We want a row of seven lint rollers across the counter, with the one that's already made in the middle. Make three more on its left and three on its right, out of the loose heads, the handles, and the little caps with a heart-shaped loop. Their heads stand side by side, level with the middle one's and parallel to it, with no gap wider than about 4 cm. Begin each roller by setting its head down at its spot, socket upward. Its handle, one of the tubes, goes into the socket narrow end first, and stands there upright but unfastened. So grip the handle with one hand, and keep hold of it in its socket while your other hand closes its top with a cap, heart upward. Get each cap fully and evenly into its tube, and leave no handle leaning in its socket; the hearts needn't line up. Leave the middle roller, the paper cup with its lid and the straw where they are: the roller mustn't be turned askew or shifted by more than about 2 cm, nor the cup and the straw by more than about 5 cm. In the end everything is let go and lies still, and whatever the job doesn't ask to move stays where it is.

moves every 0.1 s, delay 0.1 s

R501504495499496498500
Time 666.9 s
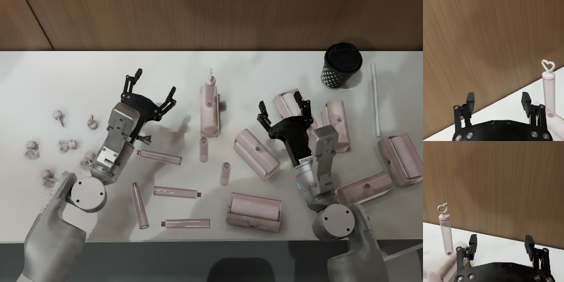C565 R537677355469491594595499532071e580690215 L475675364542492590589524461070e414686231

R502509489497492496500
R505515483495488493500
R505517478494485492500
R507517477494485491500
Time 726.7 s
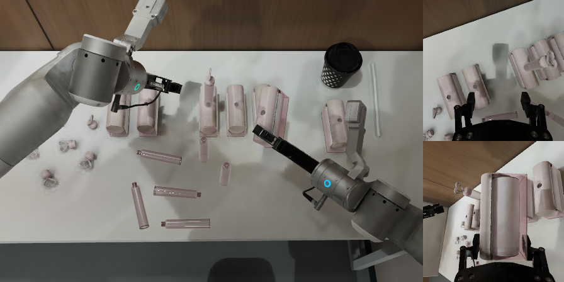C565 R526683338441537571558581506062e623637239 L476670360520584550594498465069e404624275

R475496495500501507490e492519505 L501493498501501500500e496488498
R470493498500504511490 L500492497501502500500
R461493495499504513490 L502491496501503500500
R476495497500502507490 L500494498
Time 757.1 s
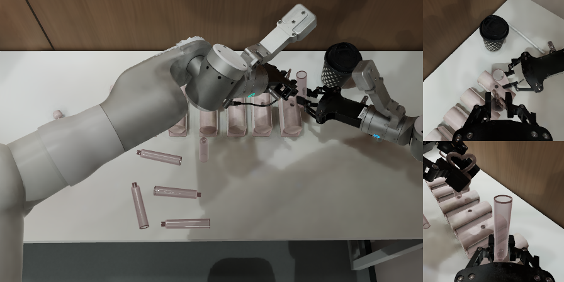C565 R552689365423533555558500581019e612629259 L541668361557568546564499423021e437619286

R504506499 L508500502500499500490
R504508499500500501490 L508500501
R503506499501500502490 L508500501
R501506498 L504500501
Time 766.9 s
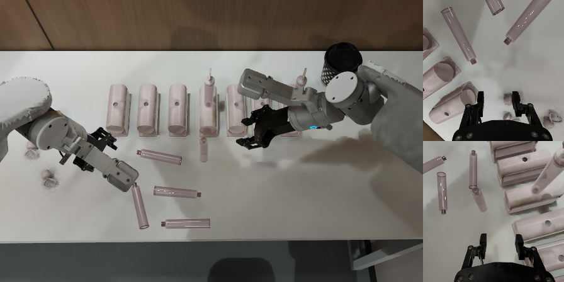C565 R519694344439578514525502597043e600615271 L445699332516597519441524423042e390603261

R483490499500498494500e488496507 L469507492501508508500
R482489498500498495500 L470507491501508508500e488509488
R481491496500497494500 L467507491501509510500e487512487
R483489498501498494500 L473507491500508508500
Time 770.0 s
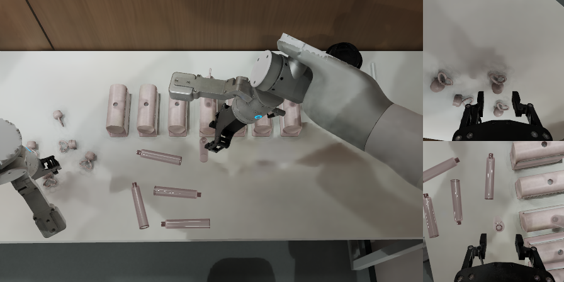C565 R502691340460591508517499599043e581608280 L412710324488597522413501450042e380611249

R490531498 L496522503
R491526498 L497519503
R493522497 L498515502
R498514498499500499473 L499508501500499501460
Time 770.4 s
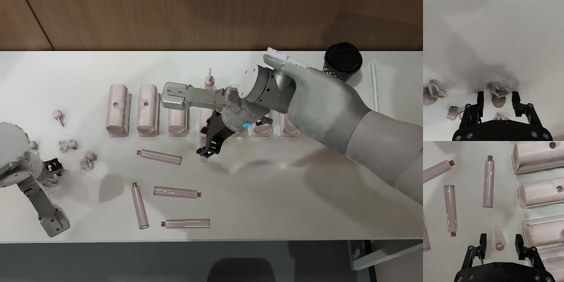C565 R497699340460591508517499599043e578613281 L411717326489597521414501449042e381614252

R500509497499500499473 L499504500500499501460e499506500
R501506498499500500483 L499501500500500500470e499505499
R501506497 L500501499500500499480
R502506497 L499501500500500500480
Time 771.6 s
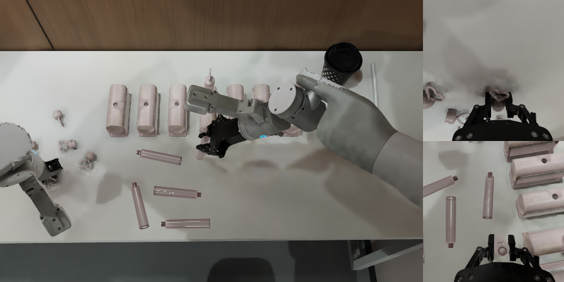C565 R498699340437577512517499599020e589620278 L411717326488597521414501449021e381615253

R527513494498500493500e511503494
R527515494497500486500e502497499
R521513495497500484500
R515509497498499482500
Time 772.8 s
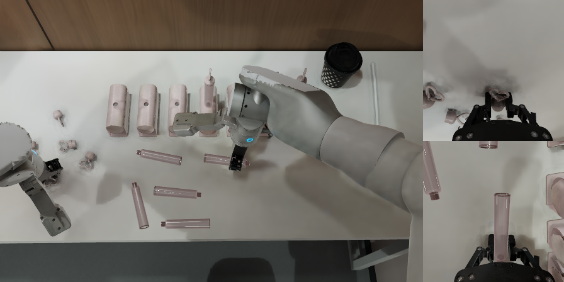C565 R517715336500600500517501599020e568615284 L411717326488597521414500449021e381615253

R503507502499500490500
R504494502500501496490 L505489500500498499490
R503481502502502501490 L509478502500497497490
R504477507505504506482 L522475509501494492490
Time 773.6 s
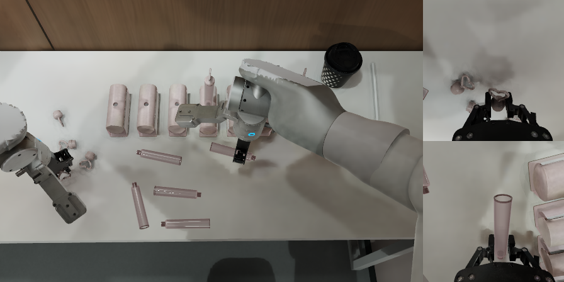C565 R519709338497600506524495597019e572612283 L422709327500599516422510438021e382613254

R503486509505505508490 L526485512500493491490
R502488507505504508490 L526487511500493491490
R502488509507505510490 L531485512500491489490
R502491506505505508490 L527486511500493491490
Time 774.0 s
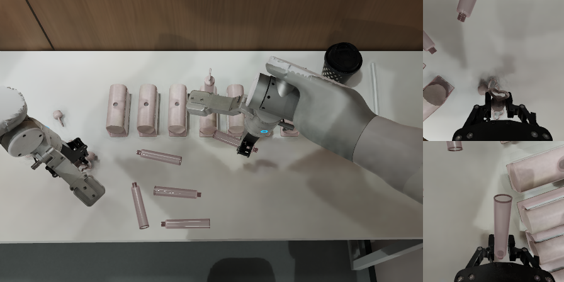C565 R521703343485597517533489594019e583613280 L435704330514598514434520427021e385613257

R502492505504505508490 L527486511500493491490
R501491507506506509490 L531486512499491489490
R503493507505505508490e518501492 L527487512500493491490
R501493505504504508490e516500492 L526487512500493491490
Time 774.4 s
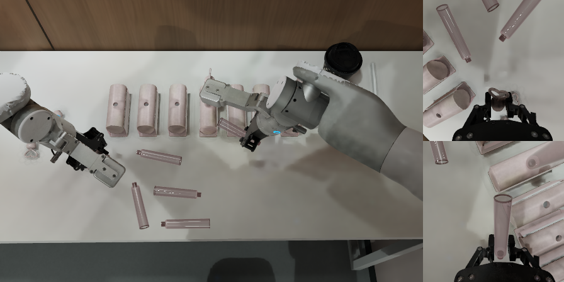C565 R521701345476594525542487590019e592616276 L446700333525596514445526420021e387613260

R504489509507506508490 L532484512499491489490
R503488509506506508490 L527486511500492491490
R502494504504505508490 L527486512500493491490
R502492508506506509490 L531485513499491489490
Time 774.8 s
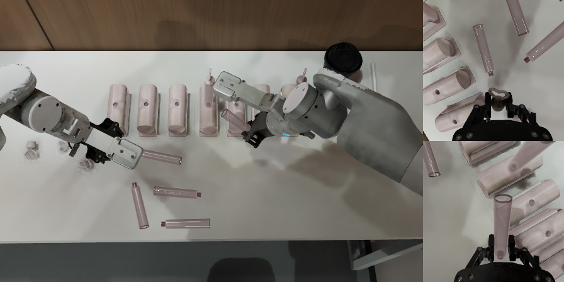C565 R523697349469588535550484585019e599618272 L457696336536592514460530413021e389615262

R503494506505505507490 L528486512499493491490
R502494505505506507490 L527486511499493491490
R502492507507507509490 L531484513499491489490
R502494506505505508490 L527486511499493491490
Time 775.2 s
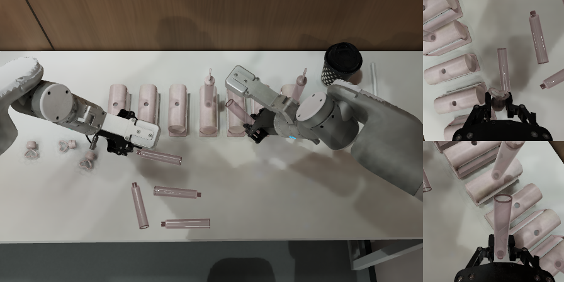C565 R524695352464582545558482579019e603621269 L467692339546587516473531409021e392616265

R503496505505506507490 L527486511499493491490
R503493507507507508490 L531484513499491489490
R503496505505506507490 L527485511499493491490
R503496506505506508490 L527485511498493491490
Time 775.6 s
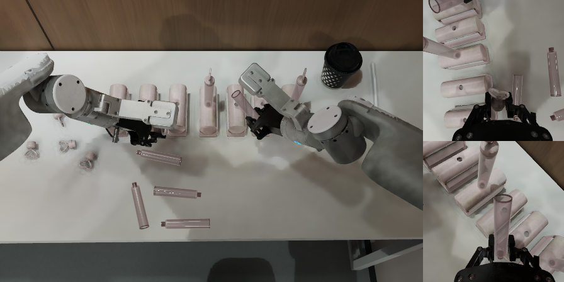C565 R526693355460572556568482571019e608625264 L480687343556580519489530405021e395619268

R503495507506507509490 L531483514498491489490
R505497505505506507490 L527486512499493491490
R503497505505506507490 L527486512499493491490
R504496507506508508490 L530483514498491489490
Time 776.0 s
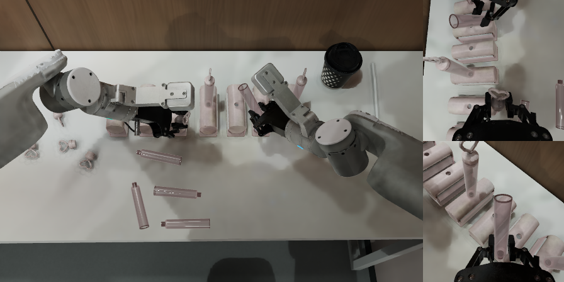C565 R527691357458564565575484564019e611628261 L490683346564574522503527404021e398621271

R504498504505507507490 L527485511498493490490
R504499504505506507490 L526485512498492491490
R505498506506507508490 L529484515498491490490
R505500504505507507490 L527485512498493491490
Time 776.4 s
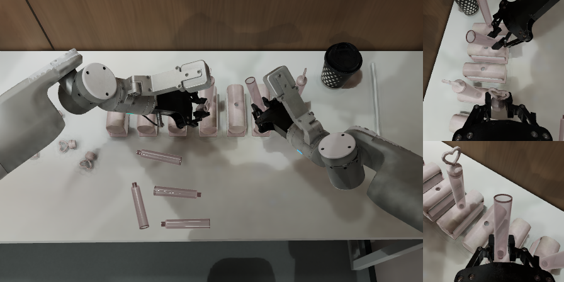C565 R529690360459553574583487555019e612632259 L501678351570565527518521404021e402624273

R505501504505507507490 L526486513498492490490
R505500505506508508490 L529483517498491489490
R505501504505507506490 L525486513498493491490
R504501502504505506490 L522487512498494492490
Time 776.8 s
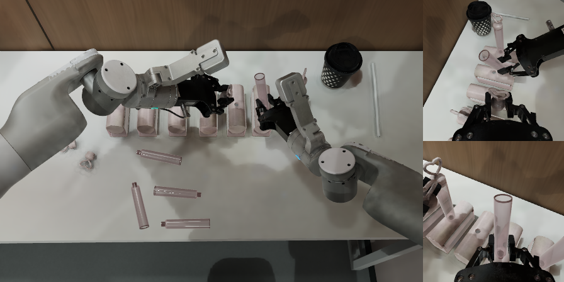C565 R532690362463542583589492544019e613636257 L513674356576557533531513406021e407629276

R503499502504505506490 L519488512498493492490
R504501502503505505490 L518489511498494493490
R502500502503504504490 L514491509499496495490
R501500502502503502490 L509492506500497497490
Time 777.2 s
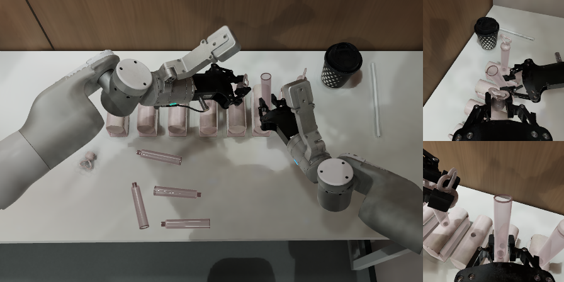C565 R533690363467534588593497537019e612639256 L521671360578550538541505409021e412632278

R501500502502502502490 L507492505500497497490e505507501
R501498503502502502490 L507492505500497497490
R502500502502502502490 L508493505499498497490
R501499502502502502490e499507498 L506493505499498497490
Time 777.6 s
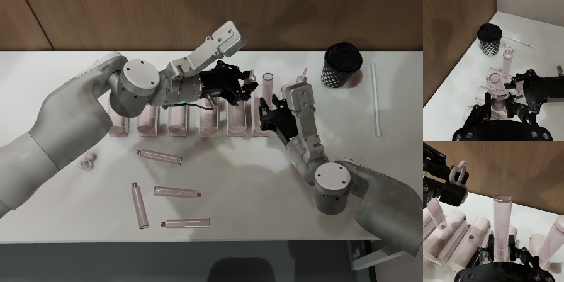C565 R534690364468531589594498534019e612641256 L524670361578548540544502410021e414635279

R502500501501502502490 L506492506500497497490
R502500501501502502490 L506493505500497497490
R502499502501502502490 L505493504
R501499502 L502494503
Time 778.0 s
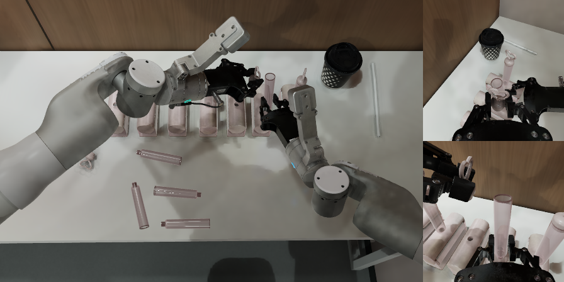C565 R534691364470529591595500532019e612643256 L526669363578546541547500412021e416636279

R500498501 L501494502
L501494502
L501494502
L500494502
L500494502
L500496501
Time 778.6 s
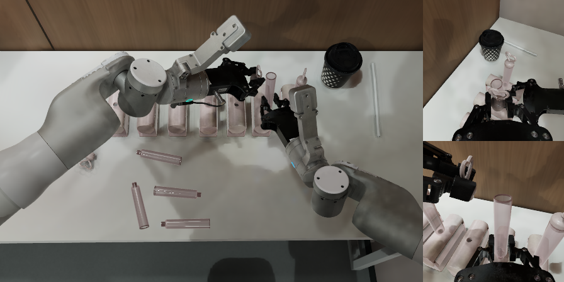C565 R534691364470529591595500531019e612643256 L526668363579546542547500412021e416636280

L500497501
L500498500
hold
hold
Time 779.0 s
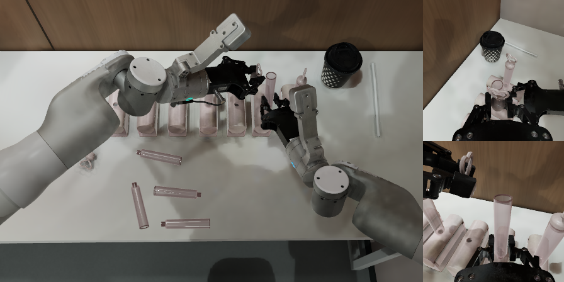C565 R534691364470529591595500531019e611643256 L526668363579545542547500412021e417636280

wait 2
R498504505 L500500501
R495508509498500499490 L501501501
R496510510 L503501502
R497506510 L505501503
R499505507 L507502504
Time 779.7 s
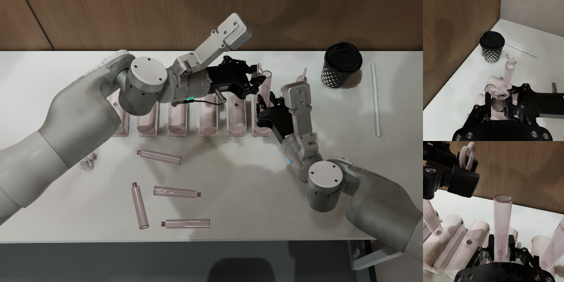C565 R533694368470531590595500531019e609644258 L527668364578546542547500412021e418636280

R500505504 L509503505
R500505502 L510504504
R500505502 L509504504
R499505502501500500490 L508505504
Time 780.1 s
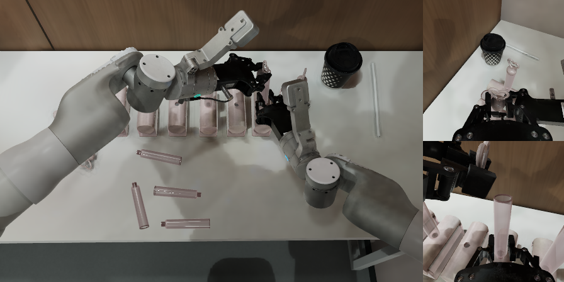C565 R532694369470530591595500531019e608645259 L530668366578545542547500412021e421636281

R500505502502500500490 L507506503
R500504501 L504505502
R502504498506500501490 L503506501
R502503496511500504490 L503508501
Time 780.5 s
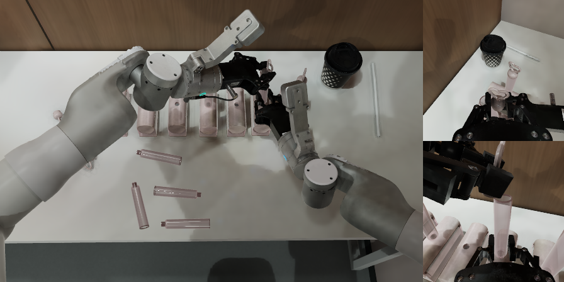C565 R532694370470523592595500531019e606647259 L532669367578545543548500412021e424636282

R503509493511500504490 L504509500
R503508494512500504490 L503509499
R503508496506500502490 L501506499
R502508498 L501504499
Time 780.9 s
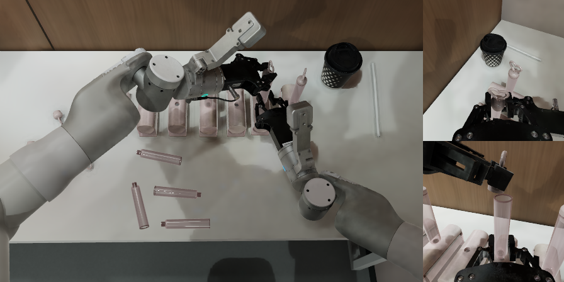C565 R532694368469507595595501531019e605651258 L533671367578545542547500412021e425637282

R502507499 L501503499
R502507499 L501503499
R502507499 L501503499
R502506499 L501502499
R501506499
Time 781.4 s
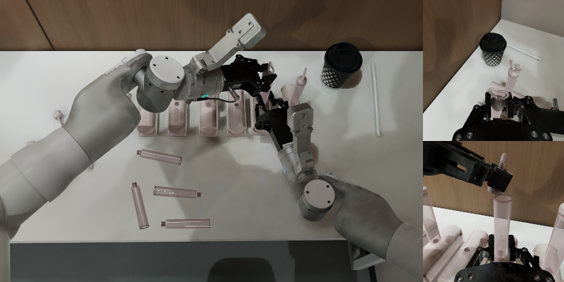C565 R533694368469507595595501531019e605652258 L533672367579545542547500412021e425637282

R501506498
hold
hold
L500506501
L501510502
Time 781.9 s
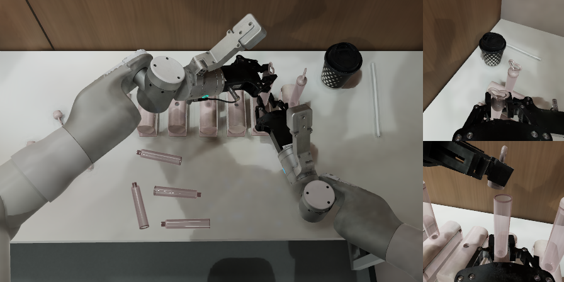C565 R533696368469508595595500531019e605652258 L533672367579545542547500412021e425637282

L501509501
L502506500
L502506500
L502506501
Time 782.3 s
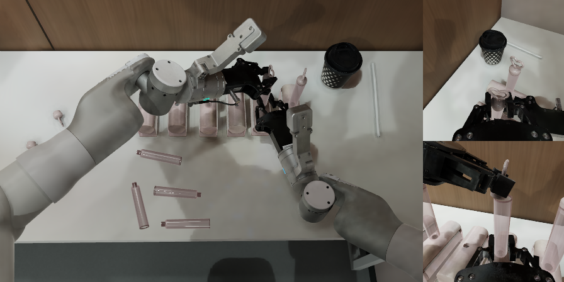C565 R533696368469508595595500531019e605652258 L534675368579545542547500412021e426638282

L502505502
L501505502501500500490
L501505501501500499490
L500503501503500494490
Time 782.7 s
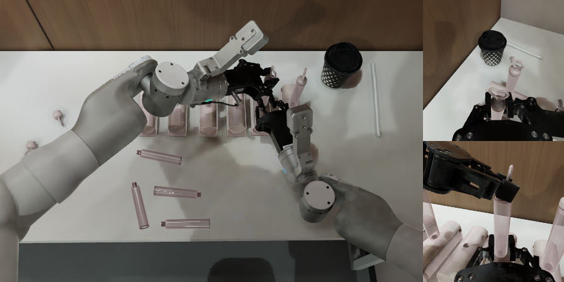C565 R533696368469508595595500531019e605652258 L535676368579544542547501412021e427640282

L498503500506500489490
R498500500 L496503499506499488490
R498500500 L495502499506499488490
L496502500503499493490
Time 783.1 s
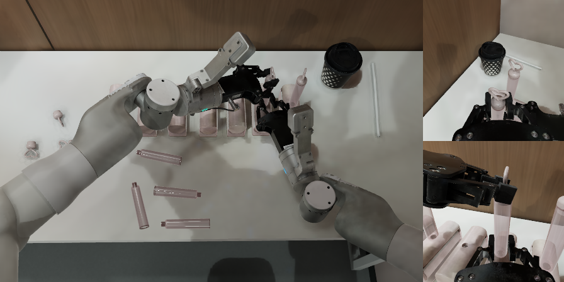C565 R533696368469508595595500531019e605652258 L535676368585525545547501412021e425645280

L497503500
L498501501
L498501501
L498501501
L498501501
L498501501
hold
L499501501500500500515
L499501501500500500515
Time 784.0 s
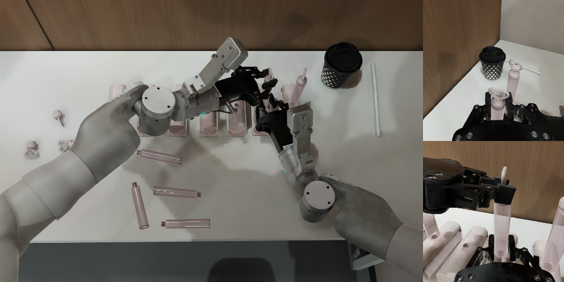C565 R533696368469508595595500531019e605652258 L534677368586524546547500412021e425648279

L499501500500500500512
hold
L501498499
L501498500
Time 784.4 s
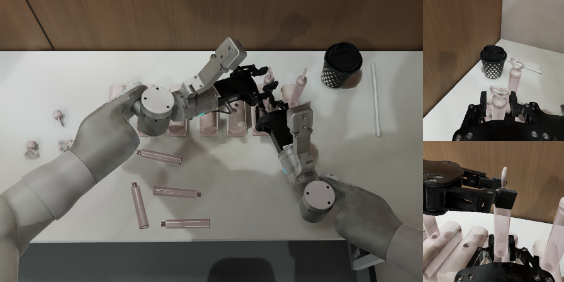C565 R533696368469508595595500531019e605652258 L534677368586524546547500412034e424648278

hold
R500500500500500499515 L499498498
R500500500500500499515 L496498497
R504498491500500500522 L490497495500500500509
R508493482501500501513 L485496494500500500509
R510496476501500500507 L480494489501500500506
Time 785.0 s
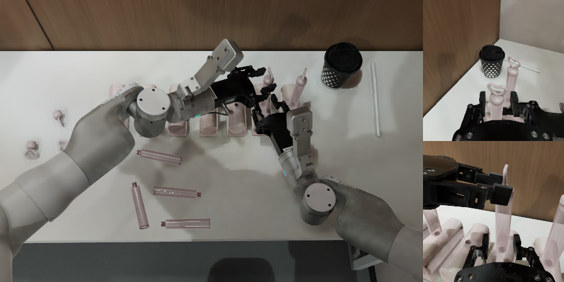C565 R533696365469509595595500532039e606651257 L531676366586524545547500412039e421647277

R509498473 L477493485
R504498481499499498500 L483495485502502503500
R500499489498497497500 L491497487504503505500
R496496493497496496500 L494498485507506507500
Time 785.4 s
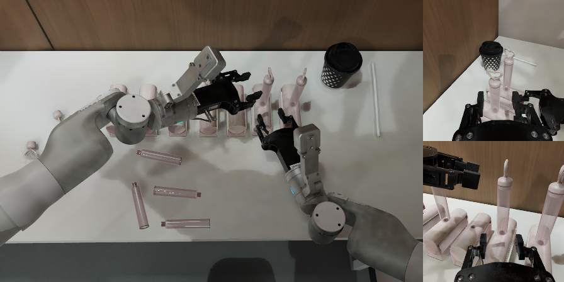C565 R535697356467511594594499533043e612649252 L524675361586525545545504411042e412646274

R494494494497495495500 L490500483508507509500
R491492494497494493500 L485502483510507511500
R490494494496493492500 L482504483511508512500
R488493495496492492500 L480507484511509513500
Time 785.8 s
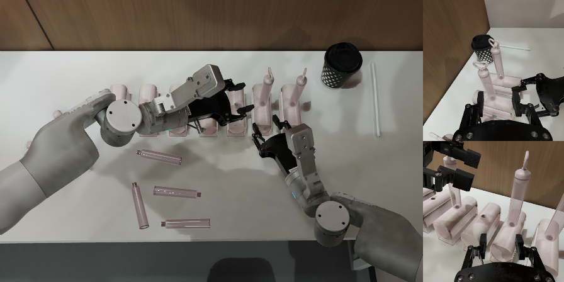C565 R532698352461522590591493541043e614645251 L519676354586532539534522408042e406642272

R488494495496493492500 L479507486511509513500
R488494495495493492500 L478508488511509513500
R487494496495492492500 L477508489511509513500
R488494497496492492500e500494503 L476509490511508513500
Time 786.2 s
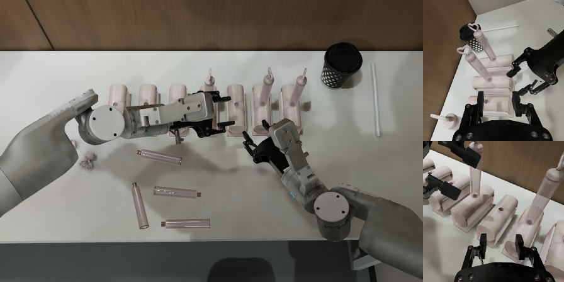C565 R526699348454537581583486554043e615641252 L509680348584543533513544411042e399636269

R487495496496492492500e498495504 L476509491511508513500
R486495496496493492500 L476509491510509513500
R486495497495493492500 L476508492510509513500
R485495497495492492500 L475509493510509513500
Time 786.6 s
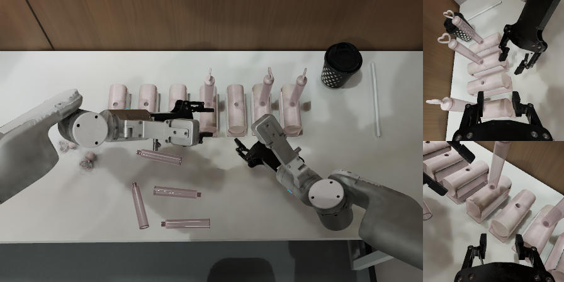C565 R521701345452549572576482563043e614639254 L500684345579552531494557418042e394632267

R487496497496492492500 L475509492510509513500
R488497497496492492500 L475509493511509513500
R488497497495493492500 L475509493511509513500
R488496498495493491500 L475509493510509514500
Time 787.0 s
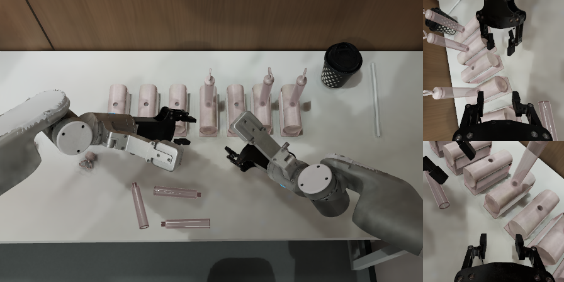C565 R515702342451564559564481574043e611635260 L489690341571563530469567432042e390627263

R488497498496492491500 L475509493509509514500
R488497498496493492500 L475508493510509513500e491498489
R488497497495493491500 L474509493510509513500e490499488
R487496496495493491500 L475508493509509512500
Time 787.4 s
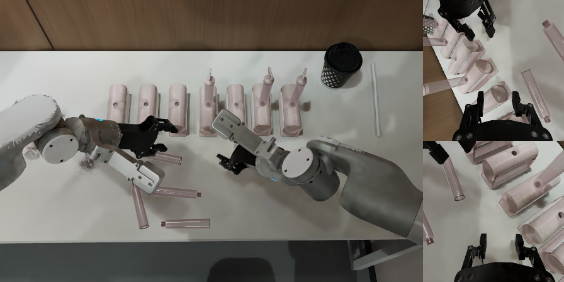C565 R510704338454576546553481583043e605632266 L478694339562572531447568449042e387625260

R488496497496493491500 L475508493509509513500
R489497496496493491500 L475508494509509514500
R488497496496493491500 L475508494509509513500
R488496495495493491500 L475508494509509513500
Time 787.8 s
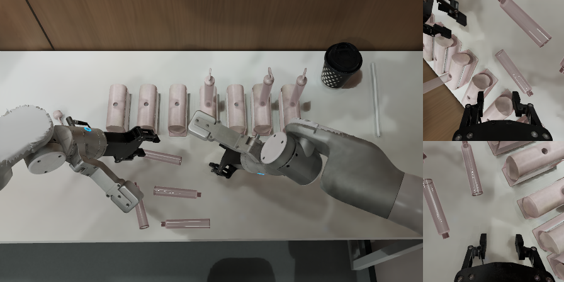C565 R506705335459584536543483589043e599628272 L468697337553578534430562464042e384624256

R488496495495493491500 L474508494509510513500
R489496496496494491500 L476507494509510513500
R489497494496494490500 L475507495509509513500
R488497493496493490500 L476506494509510513500
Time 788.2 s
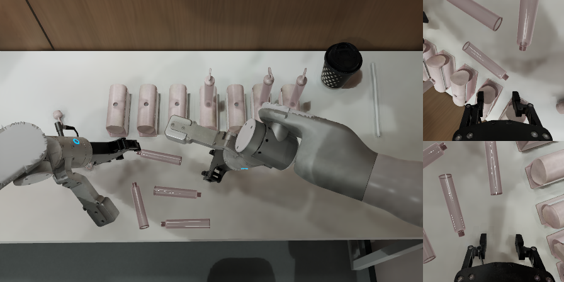C565 R501706329470593521531488594043e587622278 L456702335540583539414549486042e380622251

R488496493496493491500 L475506494508509514500
R489496493497494491500 L475506494508509514500
R489497493497495490500 L475507494508510514500
R488497491496494490500e461474505 L475507494508510513500
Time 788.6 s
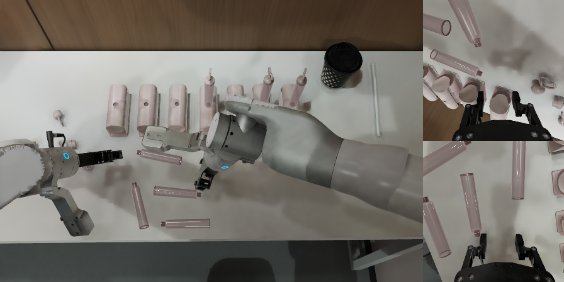C565 R496707324482598510521493598043e575617282 L445705333529584546405530505042e377622246

R489497493497494491500e462473503 L478505495507509512500
R494495500500497494500 L487503496504505508500
R495496499500498496500 L490502497504504506500
R495497497499497495500 L488502498504505507500
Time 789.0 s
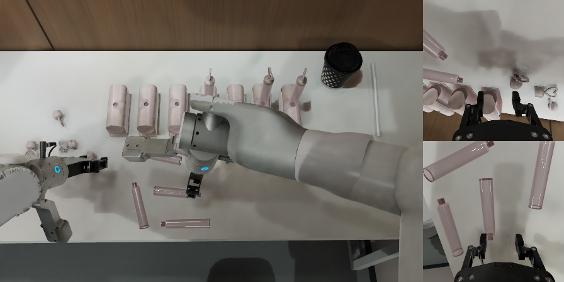C565 R493707320490599505515497599043e564611284 L438706332522584550403517516042e376621242

R494497497499497495500e478485498 L488503497503504506500
R496497500500498496500e481486497 L492501498503503505500
R498496503 L495501498502502503500
R497496502501499499500 L495501498502502503500
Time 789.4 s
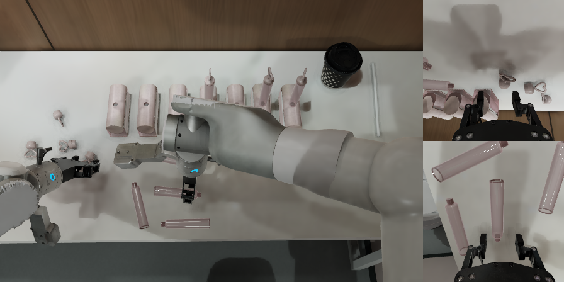C565 R491708317496600501511499599043e556608284 L434707331518583553403507522042e375621240

R496496500500499498500 L494501499502503503500
R496496500500498497500 L494501498502503503500
R497497501500498497500 L493501498502502504500
R498497502 L496501498501502503500
